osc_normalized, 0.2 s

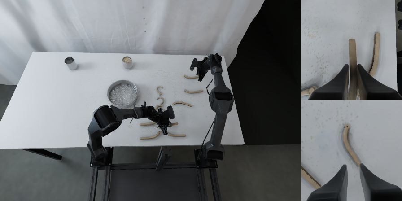R 543 -291 105, 32 11 -94, 92 -27 28, 22. L 180 -87 59, 0 -59 -81, -98 -18 13, 12. Camera -165 25 1021, 47 0 -89, 3 -100 1

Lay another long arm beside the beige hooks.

[0.092, -0.057, -0.206, -0.295, 0.037, 0.435, 0.57, -0.006, 0.009, -0.041, 0.015, -0.062, -0.098, 1.00]
